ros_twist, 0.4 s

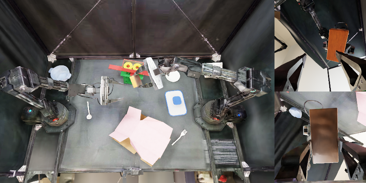R 90 -13 297, 3 72 -69, -84 -36 -40, 54. L 63 68 229, -10 -99 11, 90 -4 44, 65. Camera -308 4 1033, 42 -2 -91, -2 -100 1

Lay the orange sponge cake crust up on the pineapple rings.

right_twist: {linear: {x: 0.079, y: -0.032, z: -0.029}, angular: {x: -0.28, y: -0.96, z: 0.95}}
right_gripper: {position: 0.014}
left_twist: {linear: {x: -0.044, y: 0.036, z: -0.092}, angular: {x: 0.18, y: -1.51, z: -0.37}}
left_gripper: {position: 0.058}
